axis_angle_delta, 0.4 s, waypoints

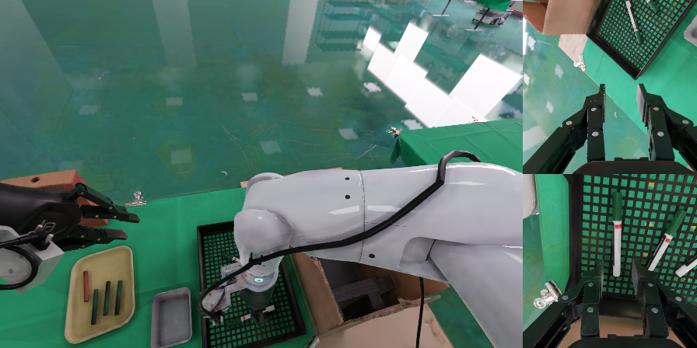R 341 -108 125, -4 1 -100, 99 11 -4, 30. L 463 118 377, 22 -57 -79, -46 65 -60, 33. Camera 221 -57 778, 63 -18 -75, -19 -98 7

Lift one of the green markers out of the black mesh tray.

right position: 0.0 0.0 -5.0; rotation: -0.28 -0.93 0.24 2.8
left position: -0.5 0.1 -1.5; rotation: 0.62 -0.19 -0.76 8.3; gripper: 3.2
